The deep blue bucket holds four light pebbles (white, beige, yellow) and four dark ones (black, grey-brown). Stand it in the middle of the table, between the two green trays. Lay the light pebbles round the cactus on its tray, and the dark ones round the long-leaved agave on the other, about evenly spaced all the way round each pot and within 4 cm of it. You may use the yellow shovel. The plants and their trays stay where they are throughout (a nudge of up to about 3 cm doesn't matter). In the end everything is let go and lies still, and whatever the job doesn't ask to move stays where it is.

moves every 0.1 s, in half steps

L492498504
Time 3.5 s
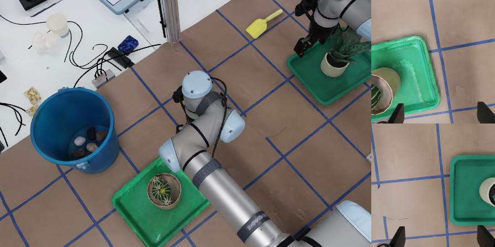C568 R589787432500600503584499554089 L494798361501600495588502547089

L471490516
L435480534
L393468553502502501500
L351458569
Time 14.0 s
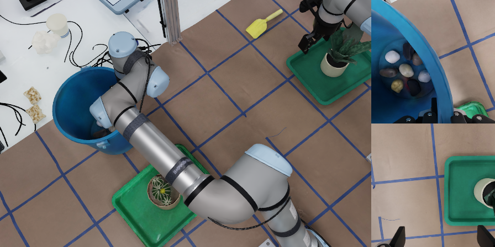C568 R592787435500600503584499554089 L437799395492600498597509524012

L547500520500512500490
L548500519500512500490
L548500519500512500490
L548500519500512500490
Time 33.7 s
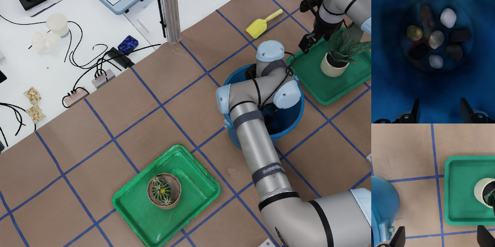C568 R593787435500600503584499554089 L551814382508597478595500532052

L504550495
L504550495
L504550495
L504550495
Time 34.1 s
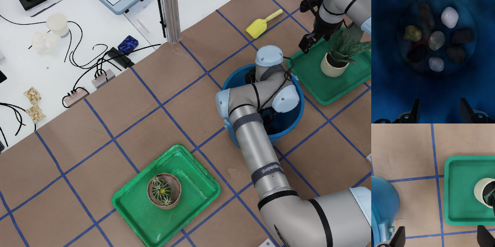C568 R593787435500600503584499554089 L551820381508597478595500532052

L504550495
L504550495
L504550495
L504550495
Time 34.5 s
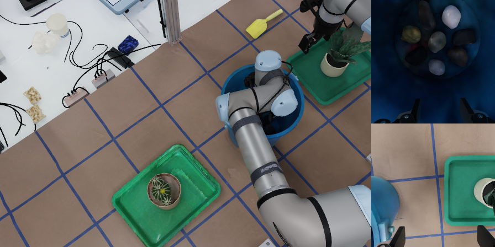C568 R593787435500600503584499554089 L551825381508597478595500532052

L504548495
L504548495
L504548495
L504550495
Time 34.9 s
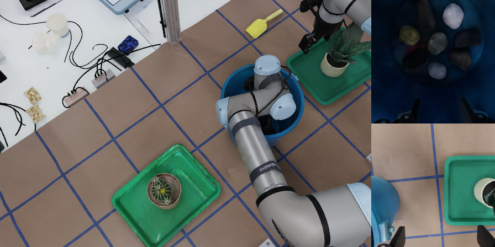C568 R593787435500600503584499554089 L551831380508597478595500532052

L504550495
L504550495
L504550495
L504550495
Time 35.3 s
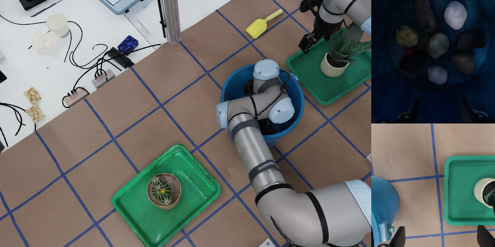C568 R593787435500600503584499554089 L551837380508597478595500532052

L502550497
L502548497
L502538497
L502536497
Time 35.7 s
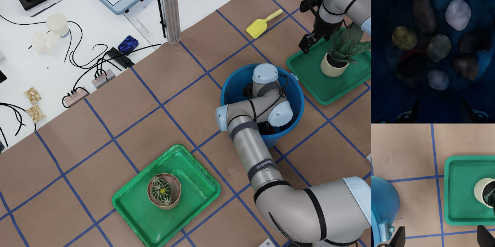C568 R593787435500600503584499554089 L552842380508597478595500532052

L502532497
L502532497
L502530497
L502530497
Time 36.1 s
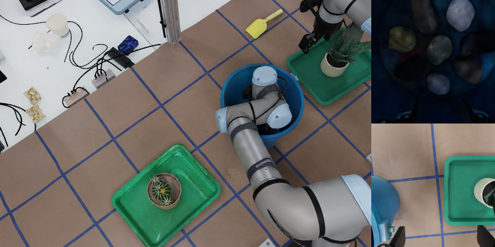C568 R593787435500600503584499554089 L552845379508597478595500532052

L502528497
L502526497
L502520497
L502518497
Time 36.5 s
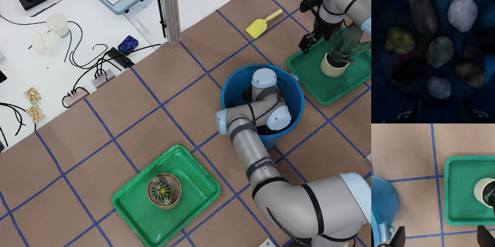C568 R593787435500600503584499554089 L552849379508597478595500532052

L501516498
L501516498
L501516498
L501516498
